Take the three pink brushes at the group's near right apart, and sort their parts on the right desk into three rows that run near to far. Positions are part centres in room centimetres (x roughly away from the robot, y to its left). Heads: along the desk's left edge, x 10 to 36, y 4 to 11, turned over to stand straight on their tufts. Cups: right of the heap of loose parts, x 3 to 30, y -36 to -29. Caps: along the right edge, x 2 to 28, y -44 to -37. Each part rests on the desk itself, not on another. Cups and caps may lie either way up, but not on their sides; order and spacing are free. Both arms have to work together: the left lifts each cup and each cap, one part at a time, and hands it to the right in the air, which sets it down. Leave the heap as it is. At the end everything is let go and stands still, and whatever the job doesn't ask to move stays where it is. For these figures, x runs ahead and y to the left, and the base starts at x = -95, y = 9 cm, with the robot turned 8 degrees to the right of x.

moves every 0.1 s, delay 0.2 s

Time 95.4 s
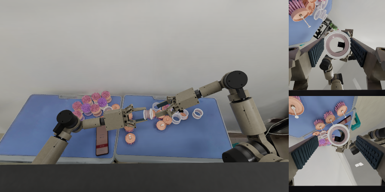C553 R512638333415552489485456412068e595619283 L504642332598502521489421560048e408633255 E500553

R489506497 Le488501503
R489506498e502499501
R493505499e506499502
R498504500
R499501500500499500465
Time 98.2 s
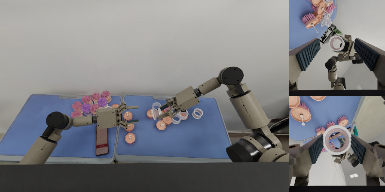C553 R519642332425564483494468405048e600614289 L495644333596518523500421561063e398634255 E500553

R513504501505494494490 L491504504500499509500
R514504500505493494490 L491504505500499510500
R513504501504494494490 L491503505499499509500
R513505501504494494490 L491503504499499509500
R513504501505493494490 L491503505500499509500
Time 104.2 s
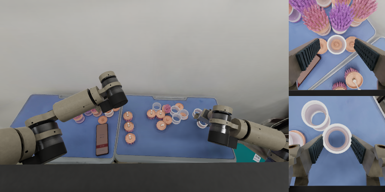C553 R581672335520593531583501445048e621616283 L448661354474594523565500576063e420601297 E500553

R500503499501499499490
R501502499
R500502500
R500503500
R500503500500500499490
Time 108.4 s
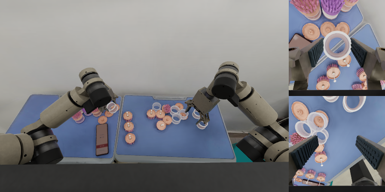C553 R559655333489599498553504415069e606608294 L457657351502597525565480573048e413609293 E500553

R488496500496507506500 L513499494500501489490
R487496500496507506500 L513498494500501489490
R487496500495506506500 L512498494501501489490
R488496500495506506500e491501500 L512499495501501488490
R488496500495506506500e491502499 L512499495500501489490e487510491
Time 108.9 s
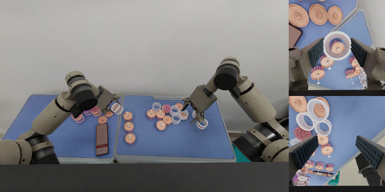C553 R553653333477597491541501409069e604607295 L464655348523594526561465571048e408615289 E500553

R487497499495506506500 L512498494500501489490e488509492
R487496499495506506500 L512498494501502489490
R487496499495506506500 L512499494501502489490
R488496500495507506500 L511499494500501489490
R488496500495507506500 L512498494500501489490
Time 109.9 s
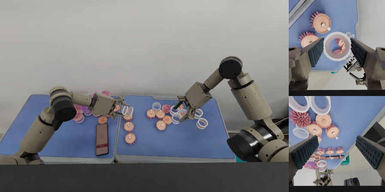C553 R539648333453587483519491402069e600609294 L478652343562574527544440566048e401626275 E500553

R487497500495506506500 L512498494500501489490
R487497500495506505500 L511498494501501489490
R488496499495506506500 L511498494500502489490
R488496500495507506500 L512499494500502489490
R488496500495507506500 L512498495501501489490e502505485
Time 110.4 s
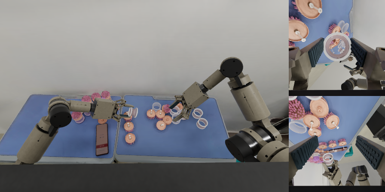C553 R532646333442579481509483402069e598610293 L485651340577558526531430564048e399631266 E500553

R487496499495506506500 L512498495500501489490
R487496499495506506500 L512498495500501489490
R488496500495506506500 L511498494500501489490
R489496500496506506500 L511498494500501490490
R490496500496505505500 L510498496500501491490
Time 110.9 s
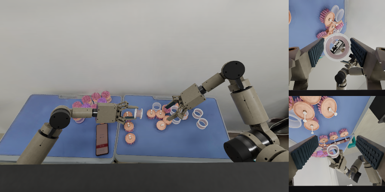C553 R526644333431570482499474403069e597613290 L493649337588540524517424562048e399633260 E500553

R491496500496505504500 L509498496500501491490
R492497500497504504500 L508499497501501493490
R491495499496505505500e505504496 L509496496501501492490
R489493499495506505500e505505495 L510493495500501489490
R491494500496505505500 L510493496500501489490
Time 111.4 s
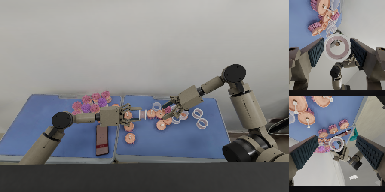C553 R521642333423562484492466406069e596616287 L498648335594524522506421561048e399634258 E500553

R491492500496505505500 L509492497500501490490
R491491500496506505500 L509491497500501490490
R490491500496505505500 L509490497501501491490
R495496499498502503500 L505494498500500495490
R499499500
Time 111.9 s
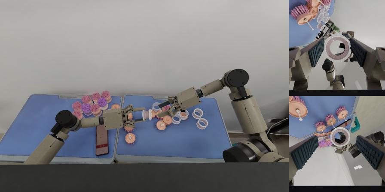C553 R515638333416553488486458410069e596618284 L503643332598505520492420560048e401633257 E500553

hold
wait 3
R495501496
R490503493500501500500
R490503493
R490504495
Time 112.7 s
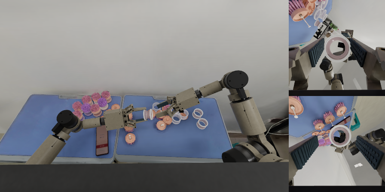C553 R513637332415552489485457411069e595619283 L504642332598502520489421560048e403633257 E500553

R489506497
R490506498e504500499
R492505498e506500501
R495506499
R497502499499500500465
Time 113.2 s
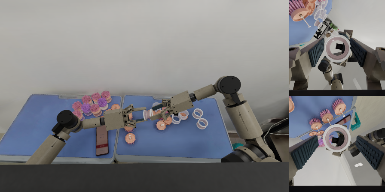C553 R508639330415552489485457411069e594620281 L504642332598502520489421560048e403633257 E500553

R499500499500500500465
R500500500500500500472
R500501500500500500486
R500500500500500500486
R500500500500500500486
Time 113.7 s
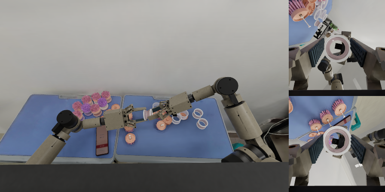C553 R507641330415552489485457411048e594620281 L504642332598502520489421560048e403633257 E500553

L500500500500500500517
L500500500500500500517
L500500500500500500514
hold
hold
hold
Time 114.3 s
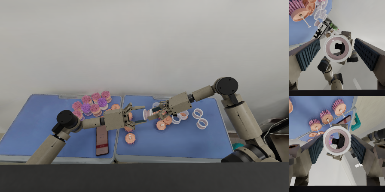C553 R507640330415552489485457411048e594620281 L504642332598502520489421560063e402633257 E500553

hold
R505497500 L495500499
R510495501 L491500498
R513498500502498498490 L490501500501501502500
R514501499503495495490 L490502501502501504500
R514502499504495495490e512493510 L489502502502501504500
R513501499504495496490e512495508 L490502501501501504500
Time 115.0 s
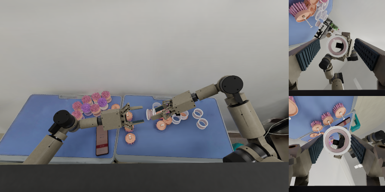C553 R511640330417554488486458410048e596620282 L501642332598504520491420559063e400634257 E500553

R513503498504495495490 L491503504502501506485
R513504498505495494490 L492504505504502508485
R514504498505494494490 L492504506504502509489
R513504499504494495490 L492504506503502509500
R512504499504494495490 L492503506504502509500
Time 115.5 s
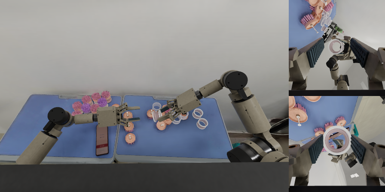C553 R518641329424563484492467406048e601617286 L496644334597515518502417556050e395633260 E500553

R513504498505494494490 L492504506504503509500
R513504498505494494490 L492504506504503509500
R513504498504494495490 L492504507504502509500
R513504498504494495490 L492504507504502509500
R513504498505494495490 L492504506504502509500
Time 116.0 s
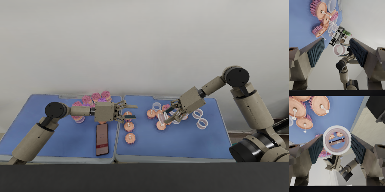C553 R525644328433572482500476403048e603614289 L491646337594530515519415550049e391630267 E500553

R513504498505494494490 L492504506504502509500
R514504498504495494490 L492504507503502510500
R513504498504495495490 L493503507503502509500
R513505498505494495490 L493503507504502509500
R513504498505494494490 L492504506504502509500
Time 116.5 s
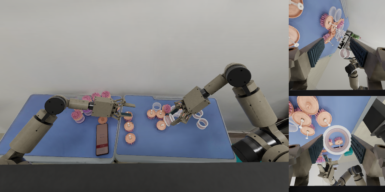C553 R532646326443580481509483402048e605612291 L487649340588545514536417544049e389627273 E500553

R513504498504494494490 L492503506504503509500
R513504499504494495490 L492504507504503509500
R513504499505494495490 L492504507504502509500
R513504498505494494490 L492504506504502509500
R513504498504494494490 L492503507504502509500
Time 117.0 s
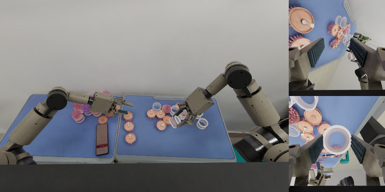C553 R540648325455587483520492402048e607611292 L482651344579560514553423535049e388622281 E500553

R514504498504494495490 L492504507503502510500
R513504498504494495490 L492504507503502509500
R513505498505494494490 L492503507504502509500
R513505498505494494490 L492503506504502509500
R513504498504495495490 L493503506504502509500
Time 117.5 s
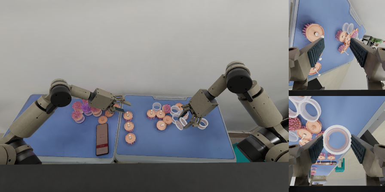C553 R547650324465593486530496405048e608610293 L478653347568571515566431529049e388618286 E500553

R513504498504495495490 L492504507504502509500
R514504498505494494490 L492504507504503509500
R513504498505494494490 L492503507503503509500
R513504498504494495490 L493503507503502509500
R514505498504494495490 L493503507504502509500
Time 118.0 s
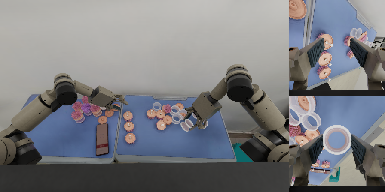C553 R554653323476597491540501408048e611611292 L473655351556581518578441521049e390613291 E500553

R513505498504494494490 L492503506504502509500
R513504498504494494490 L492504506504502509500
R513504498505494495490 L492504507504503509500
R513504498505494495490 L492503507503503509500
R514504497504494494490 L493503507503502509500e513497503
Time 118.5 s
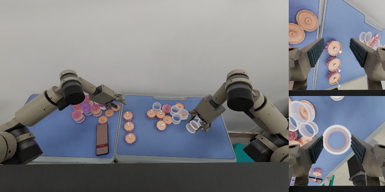C553 R561655322487599497551504414048e613611291 L469657354542588522588455514049e393609296 E500553

R514504497504494494490 L493503507504502509500e515500500
R513504498504494495490 L493504506504502509500
R513505498504494495490 L492504506504502509500
R514505498505494494490 L492503506504503509500
R513504498505495494490 L493503506503503509500e516500499
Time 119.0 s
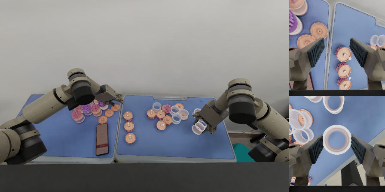C553 R568657321497600505561505421048e617612289 L465659358527593526595470508049e398607298 E500553

R513504498504495495490 L493503507503502509500e519503497
R513505498504494495490 L494504506503502509500
R513505498504494494490 L493504506504502509500
R513506497504494494490 L492503506504502509500
R512507498505494495490 L492504506503503509500e515503495
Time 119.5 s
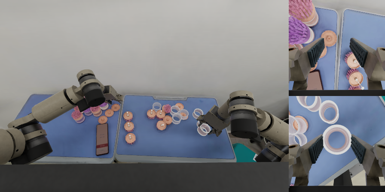C553 R575659320507599514569505428048e621613287 L460661361512594531599487503049e404606298 E500553

R512507498505494495490 L493503507503503509500e517505493
R510509498503495495490 L497503502502501505500
R506510498503496496490
R505509499503496496490
R505508499502496496490
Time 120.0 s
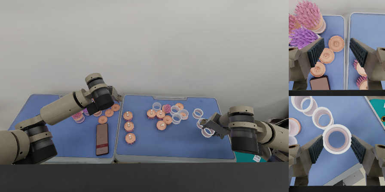C553 R581664319514596523577504436048e625615283 L457662364500593536600500499049e410607297 E500553

R505507499502497497490e500507490 Le507504495
R504507499502497498490e500508489 Le508505494
R503507498501498498490
R503505499501498498490
R501504500
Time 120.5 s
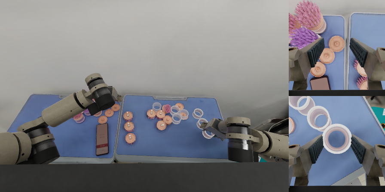C553 R583668319518594528581502441048e626617280 L457662364500593537600500499049e411608295 E500553

R501505500501499499490
R501505500e497507492
R500505499501499499490e495507491
R499504499
R500504499
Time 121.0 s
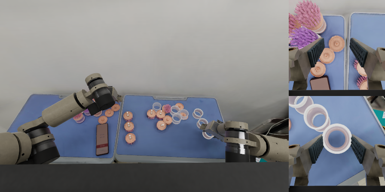C553 R584670319519593530582502443048e626619277 L457662364500593536600500499049e411608295 E500553

R501503500500499499490
R501503500
R500503500e496505494
R500502500501500499490e496506492 Le504502497
R500502499 Le504502497
